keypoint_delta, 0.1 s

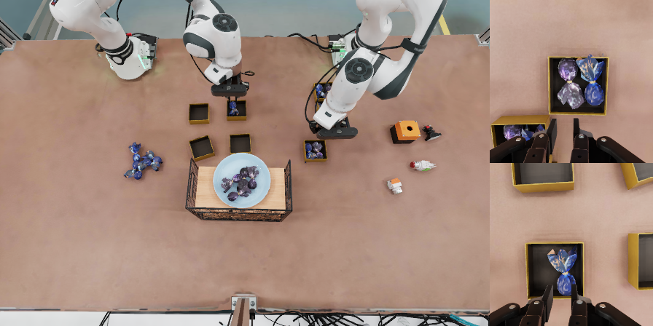R -65 855 602, -1 100 -3, -100 -1 -1, 24. L 282 857 436, 0 100 -1, -100 0 -2, 23. Camera 934, -2 94 35, 100 2 0

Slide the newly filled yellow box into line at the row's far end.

R501502499496501500505501500 L494501495496500495495501506
